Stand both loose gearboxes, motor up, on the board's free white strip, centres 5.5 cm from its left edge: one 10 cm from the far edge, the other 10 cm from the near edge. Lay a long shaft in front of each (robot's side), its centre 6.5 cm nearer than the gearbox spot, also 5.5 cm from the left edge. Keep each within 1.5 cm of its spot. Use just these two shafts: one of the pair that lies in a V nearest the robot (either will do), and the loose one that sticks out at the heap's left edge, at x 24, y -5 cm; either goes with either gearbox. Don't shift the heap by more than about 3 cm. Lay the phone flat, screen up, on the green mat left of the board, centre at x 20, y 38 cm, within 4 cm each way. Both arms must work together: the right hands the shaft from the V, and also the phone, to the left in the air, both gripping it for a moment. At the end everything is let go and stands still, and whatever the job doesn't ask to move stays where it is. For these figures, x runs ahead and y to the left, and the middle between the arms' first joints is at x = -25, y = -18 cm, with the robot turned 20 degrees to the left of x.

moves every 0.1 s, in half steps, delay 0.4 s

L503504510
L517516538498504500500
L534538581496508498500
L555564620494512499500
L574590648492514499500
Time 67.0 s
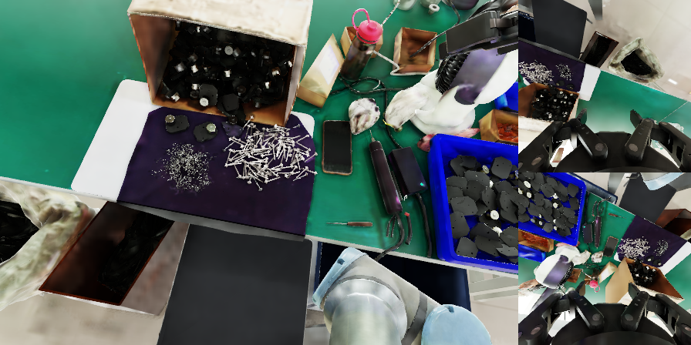C564 R578580340492587548402502481088 L397579308490587547402499482088

L592618662490518499500
L606644667488518499500
L618670659488520499500
L626690646488520499500
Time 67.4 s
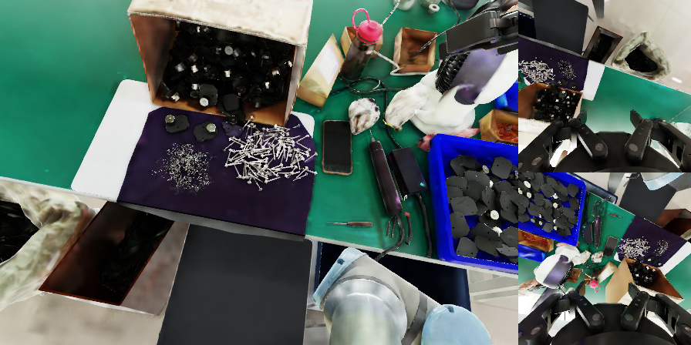C564 R578580340492587548402502481088 L404587324493589546401499487088

L625704622488520499500
L622710596488520499500
L611706569490518499500
L598690547492516499500
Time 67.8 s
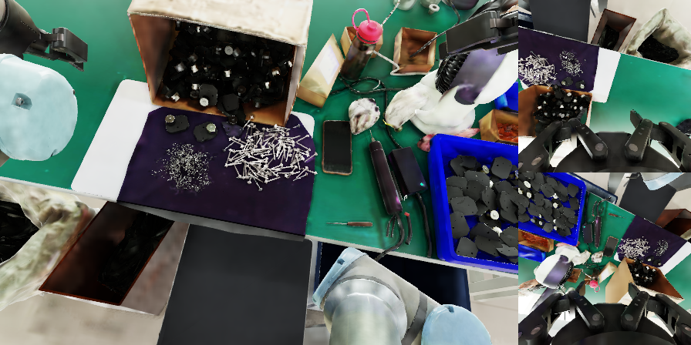C564 R578580340492587548402502481088 L424614354499592540400499499088

L580662527492514501500
L558626515494512501500
L535578506496508500500
L514534502
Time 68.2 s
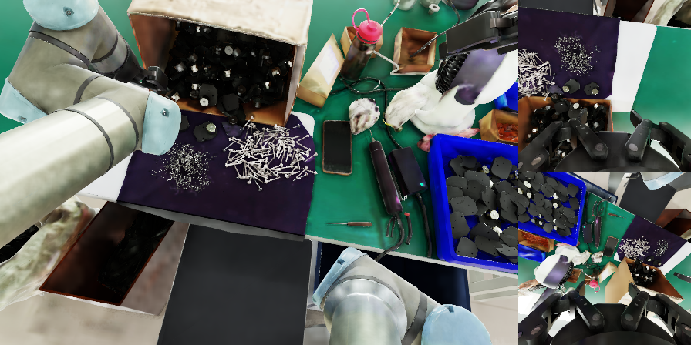C564 R578580340492587548402502481088 L446652372504594534401500511088

L504510500
hold
hold
hold
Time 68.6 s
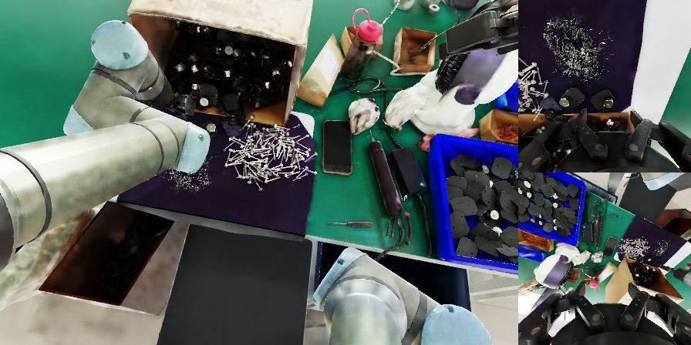C564 R578580340492587548402502481088 L455672375505595530402500518088

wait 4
L498512500500500500460
L496522500500500500460
L494526499500500500460
L496528498500500500476
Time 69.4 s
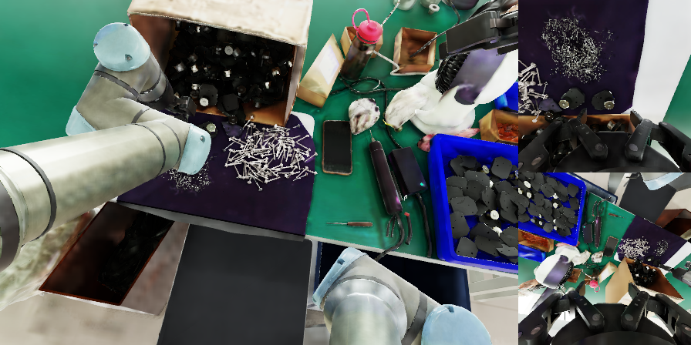C564 R578580340492587548402502481088 L456673374505595530402500518088

L498530498498500500491
L500524498
L500516498
L500506500500500500460
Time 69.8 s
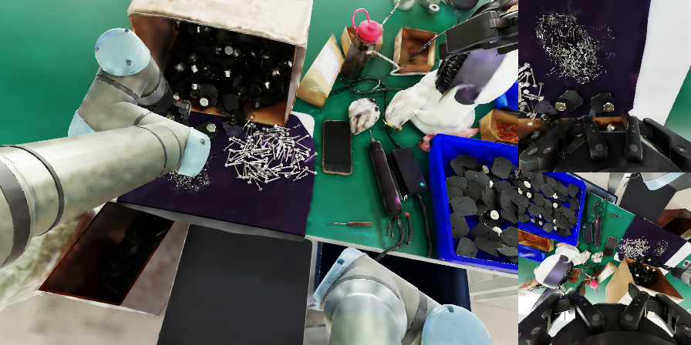C564 R578580340492587548402502481088 L455676375506595530402500518052

L500506498500500500460
L500504498500500500460
L500504498500500500469
L498480496500500500477
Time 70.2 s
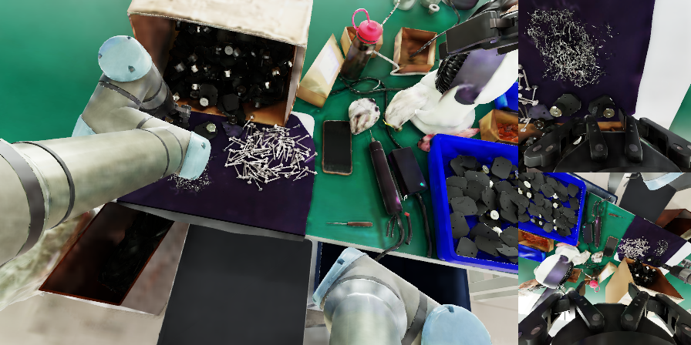C564 R578580340492587548402502481088 L455680375506595529402500518047

L497456492500500500477
L497436490500500500477
L499434492
L502458496
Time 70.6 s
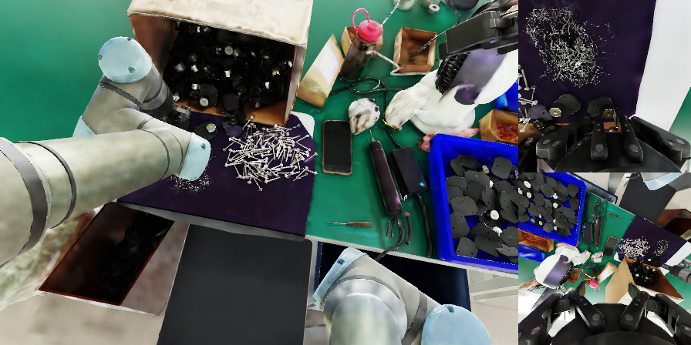C564 R578580340492587548402502481088 L455680375506595530402500518024

L502480500
hold
hold
hold
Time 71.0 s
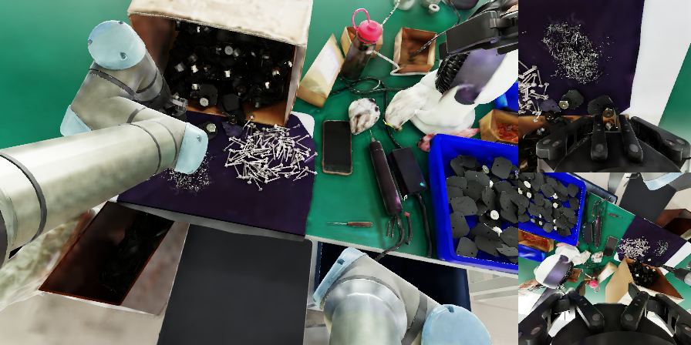C564 R578580340492587548402502481088 L454671373505595529402500518024

hold
L487502506
L454508524500506500490
L408520543498516500490
L374528557498522500490
L360532555500522500490
L372528543502518500490
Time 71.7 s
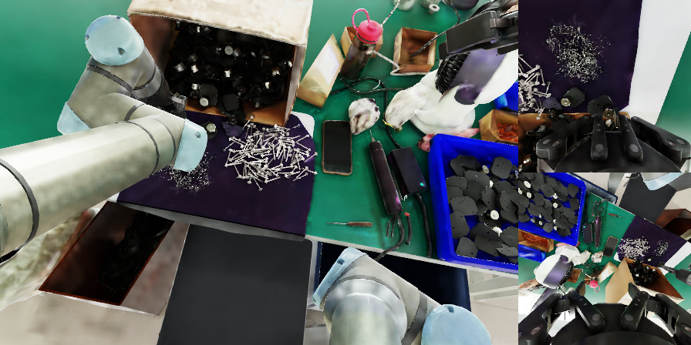C564 R578580340492587548402502481088 L453670374506595530402500518024

L411520527502514500490
L457510511500506500490
L490504503
hold
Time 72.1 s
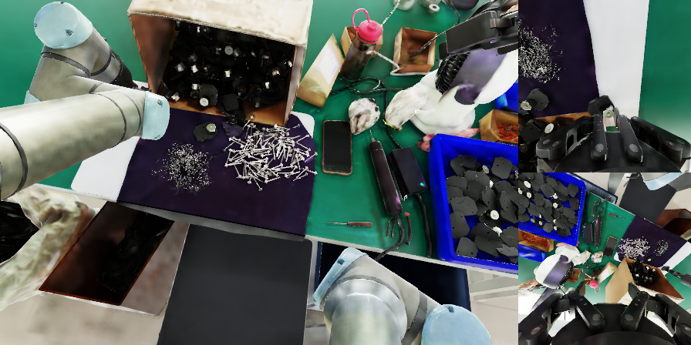C564 R578580340492587548402502481088 L431674383509595528405500530024

hold
hold
hold
hold
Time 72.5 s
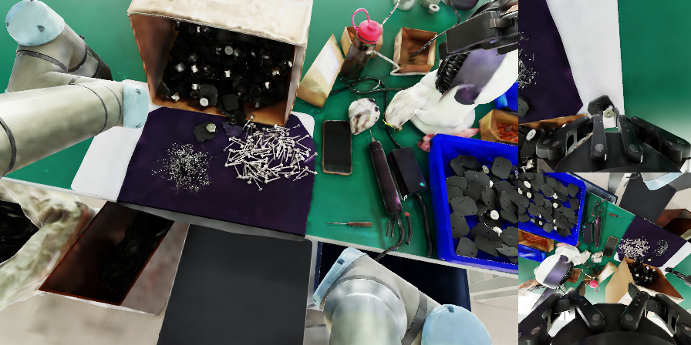C564 R578580340492587548402502481088 L423676386511595528406500534024

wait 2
L498512500
L496524502
L496522502
L496516500
L498510498
L500512498500500500524
L500510498500502500524
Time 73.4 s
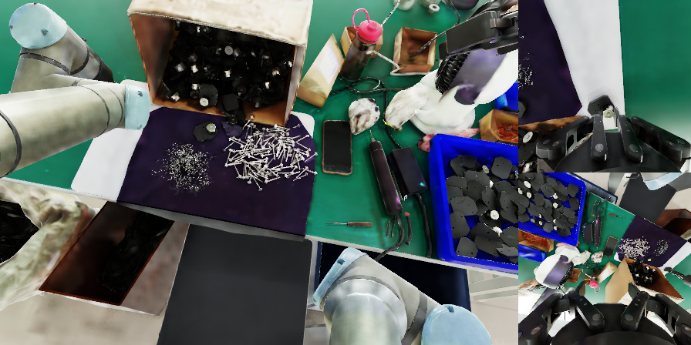C564 R578580340492587548402502481088 L423678386510595528406500534024

L500506498500500500524
L500502498500500500518
L496480486
L495458476
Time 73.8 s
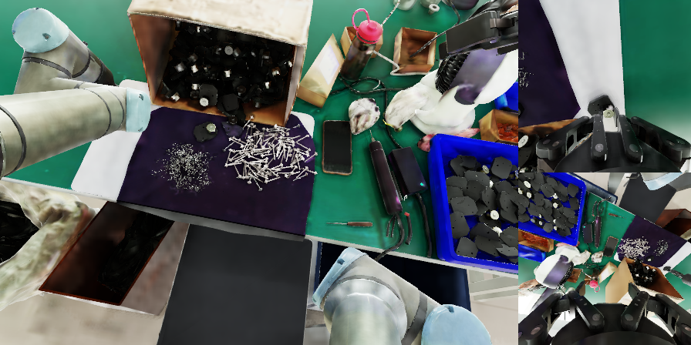C564 R578580340492587548402502481088 L423680386510595528406500534026

L494440466
L494440468
L495460478
L497482490
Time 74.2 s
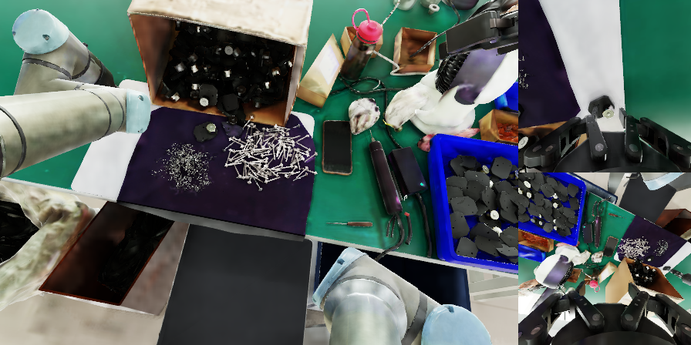C564 R578580340492587548402502481088 L423679385510595528406500534048

hold
hold
hold
hold
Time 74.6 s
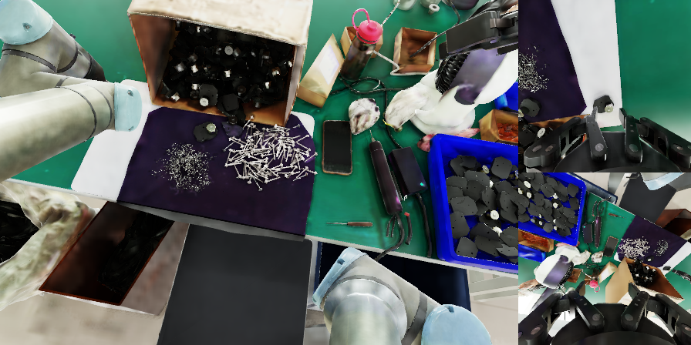C564 R578580340492587548402502481088 L422670381510595528406500534048

L512498501
L550502500498496500500
L604508496498492500500
L652512488498488500500
L679512479498486500500
L689510467500484500500
L684508458500484500500
L666508454502486500500
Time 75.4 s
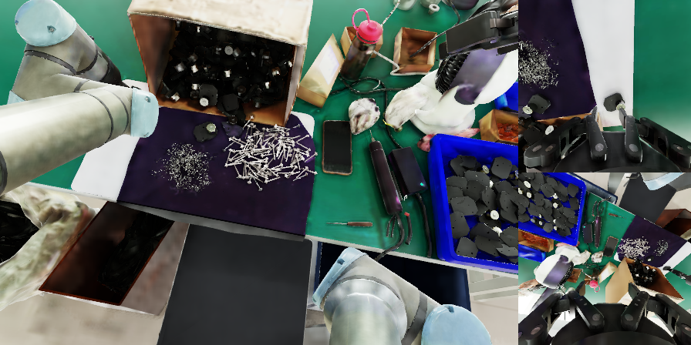C564 R578580340492587548402502481088 L434671380509596528405500531048

L630506458502488500500
L583504470502494500500
L537500488
L510498497
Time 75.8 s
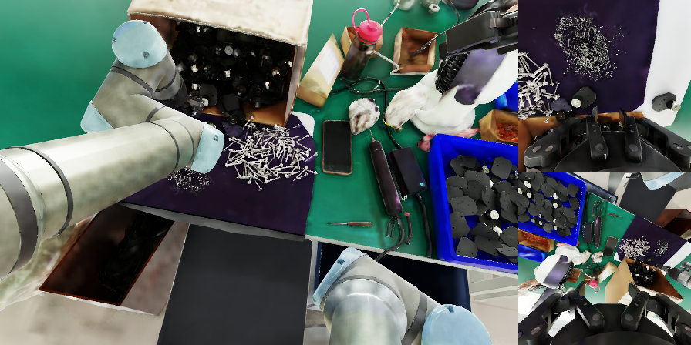C564 R578580340492587548402502481088 L467673374507596528402500522048

hold
hold
hold
hold
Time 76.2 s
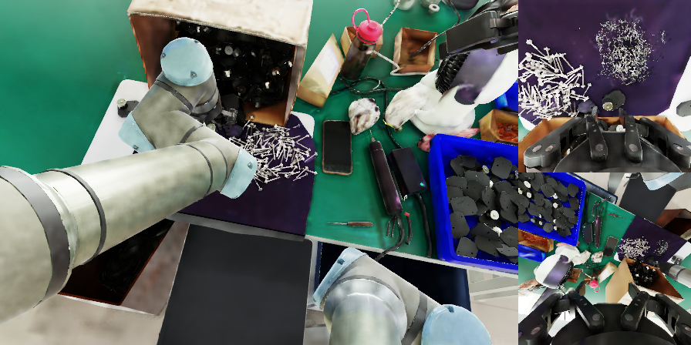C564 R578580340492587548402502481088 L481674369506595529402500518048

L500512500
L500522500
L500532500
L500534500
L500528500
L500520498
L500512498500498500460
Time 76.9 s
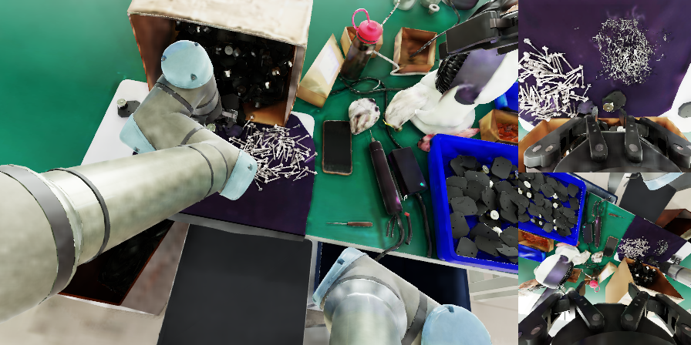C564 R578580340492587548402502481088 L481676369506595530402500518048

L500510498500498500460
L498506500500500500460
L498506498500500500469
L500482498500500500477
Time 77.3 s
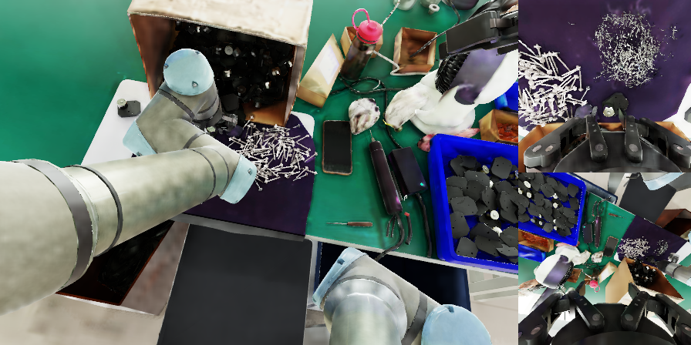C564 R578580340492587548402502481088 L482680369506595530402500518047

L500458498500500500477
L500436500500500502477
L500434502
L500458502
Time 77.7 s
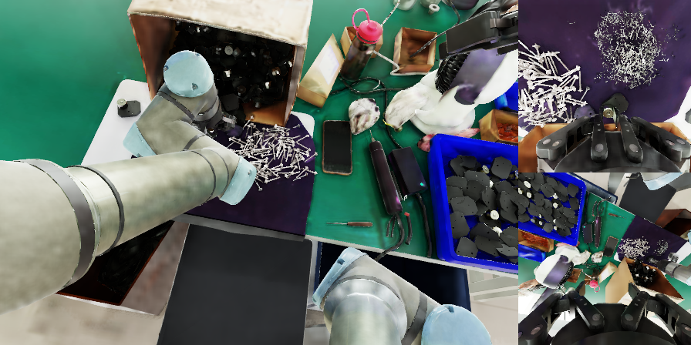C564 R578580340492587548402502481088 L481680369506595530402500518023

L502482502
hold
hold
hold
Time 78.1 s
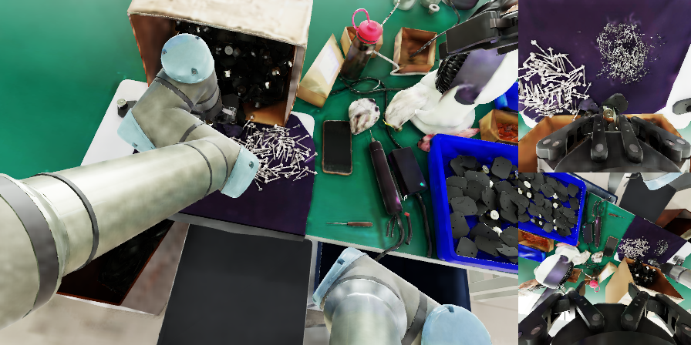C564 R578580340492587548402502481088 L481670369505595530401500517023

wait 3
L461504497
L365514482498502500490
L256526448
L201530411
L306520430
L346516426
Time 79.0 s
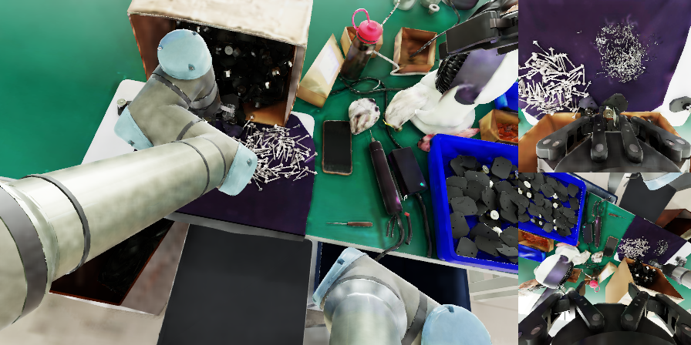C564 R578580340492587548402502481088 L477670369505595530402500518023

L396512440
L413510448
L482500488
hold
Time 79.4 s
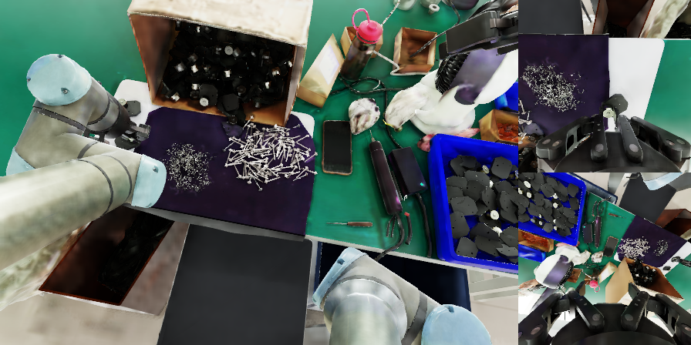C564 R578580340492587548402502481088 L435674356505595529402500518023

hold
hold
L500510498
L500522498
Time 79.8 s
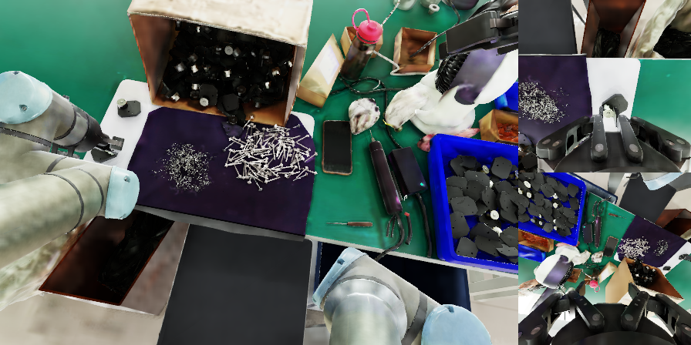C564 R578580340492587548402502481088 L423676350505596529402500518023

L500524496
L500518496
L500514496
L500514498500500500524
L500510498500500500524
L500506498500500500524
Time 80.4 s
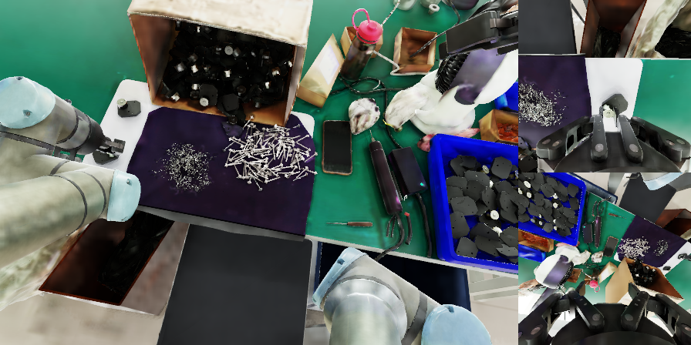C564 R578580340492587548402502481088 L423678350505595530402500518023

L500504498500500500518
L500484498500500500505
L500462498
L500444498
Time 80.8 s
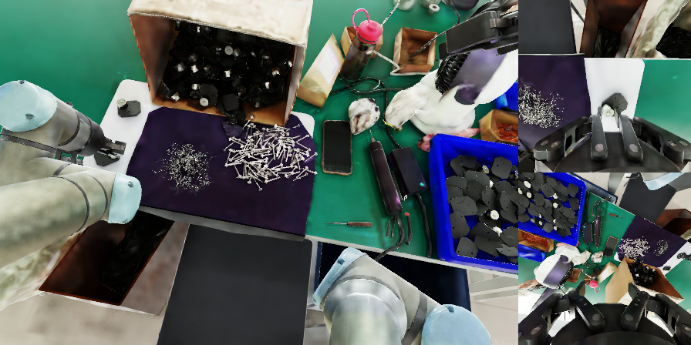C564 R578580340492587548402502481088 L423680350505595530402500518036

L500442500
L500464500
L500484500
hold
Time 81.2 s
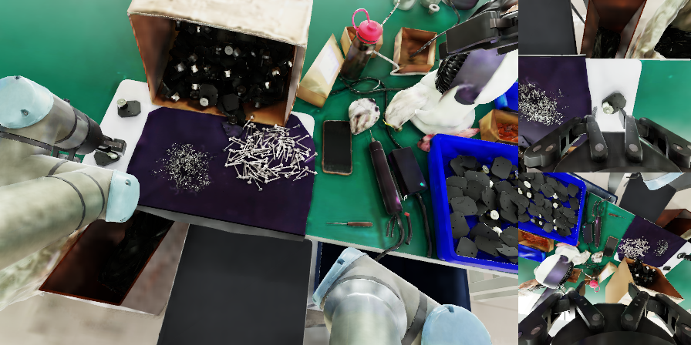C564 R578580340492587548402502481088 L423676349505595530402500518047

hold
L527504511496506500500
L601512534486524504500
L698524553473548509500
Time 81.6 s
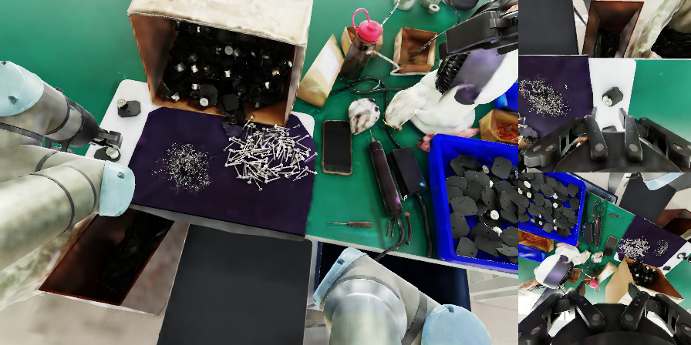C564 R578580340492587548402502481088 L423670349505595530402500518047

L771532546465566514500
L796532519464570518500
L767528490470562518500
L685520478479542513500
L583512484491520507500
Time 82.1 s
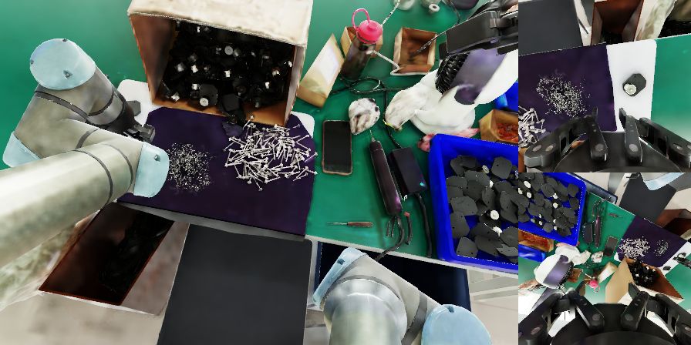C564 R578580340492587548402502481088 L446672356506598518407499537047

L519504494
L498502500
hold
hold
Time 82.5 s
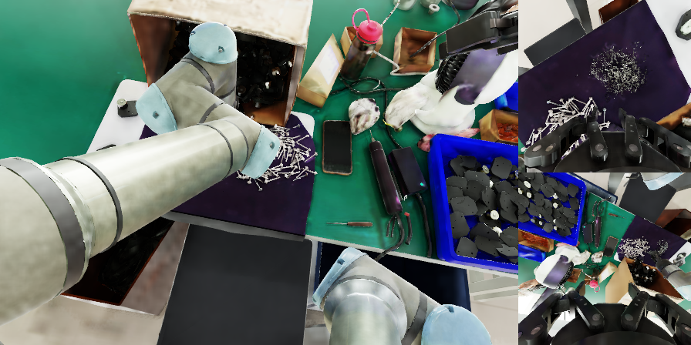C564 R578580340492587548402502481088 L489677355500600500425500566047

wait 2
L498512500500498500473
L498524500500496500473
L498532500500496500473
L500530500500498500488
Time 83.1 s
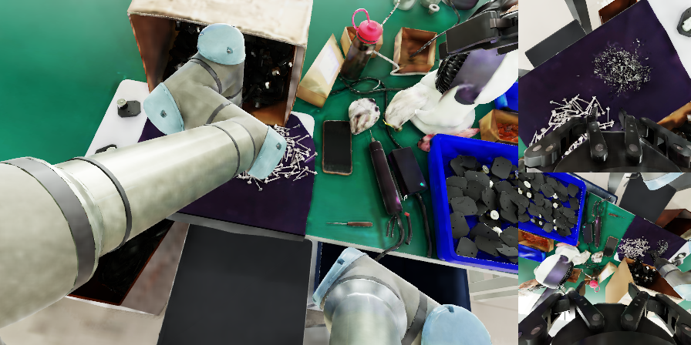C564 R578580340492587548402502481088 L490677355499600500426500567047

L500524498
L500518498
L498512498
L500508498
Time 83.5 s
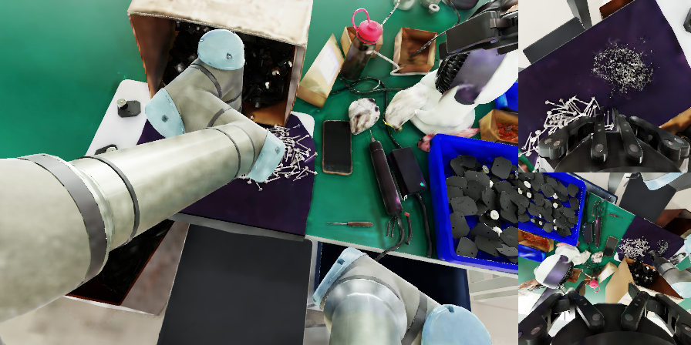C564 R578580340492587548402502481088 L490681355499600500425500566020

L500504498500500500480
L500504498500500500480
L500504498500500500480
L500502498498500500492
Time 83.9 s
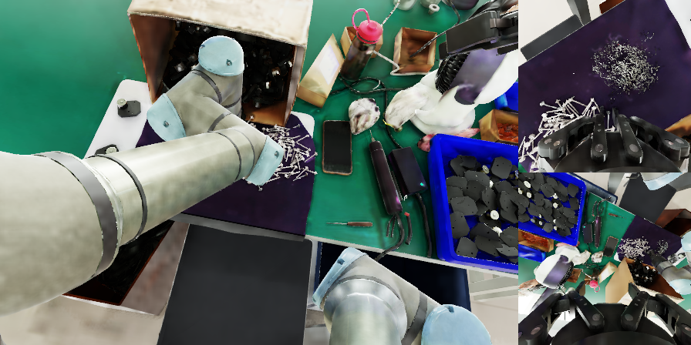C564 R578580340492587548402502481088 L490684355500600500425500566020

L500478498498500500492
L500454498498500500492
L500434500
L500430502
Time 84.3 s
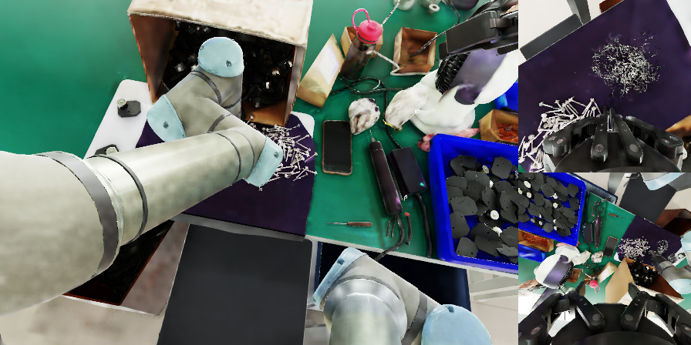C564 R578580340492587548402502481088 L490684355500600500425500566008

L500454502
L500478502
hold
hold
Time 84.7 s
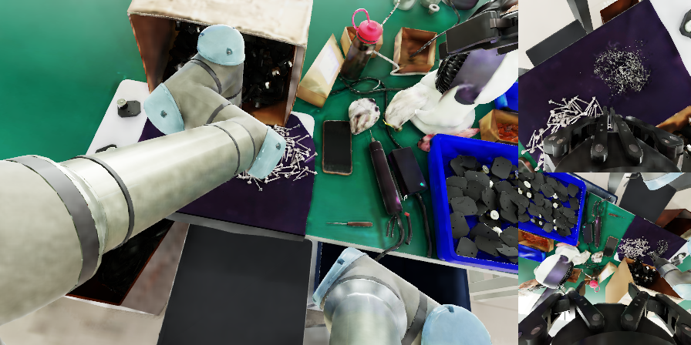C564 R578580340492587548402502481088 L490677355499600499425500566008

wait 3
L471502511500492500492
L395512535500476500492
L299524554500452500492
L225534555500436500492
L202536533500432500492
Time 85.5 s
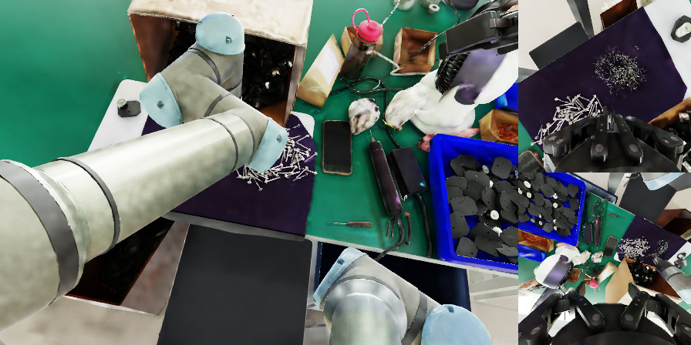C564 R578580340492587548402502481088 L489672355500600499425500566008

L233532508500440500492
L318524491498458500492
L418514492498480500492
L479508496
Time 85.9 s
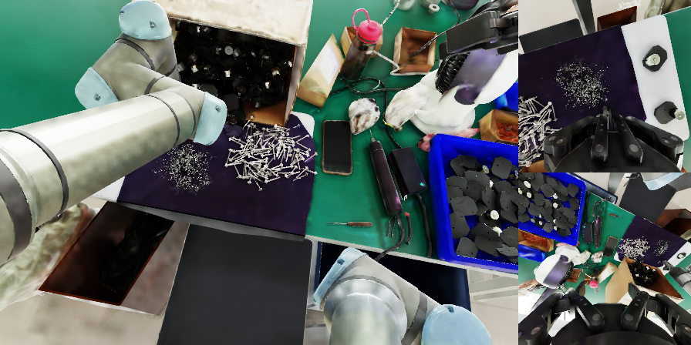C564 R578580340492587548402502481088 L452676364500600500408500540008

L502504500
L500504498
L500504498
L500504498
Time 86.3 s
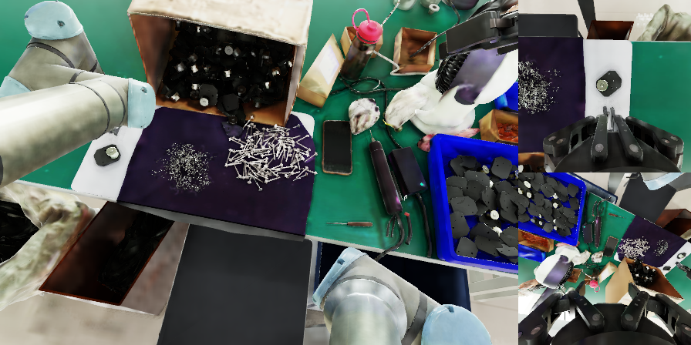C564 R578580340492587548402502481088 L422679364500600499402500518008

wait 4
L500512500
L502524500
L502524500
L500516500
L500512500
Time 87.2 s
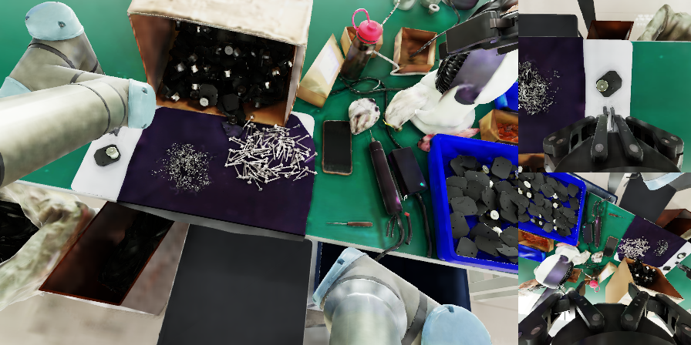C564 R578580340492587548402502481088 L422680364500600499402500518008

L500510500
L500506500
L500502500500500500518
L500504500500500500518
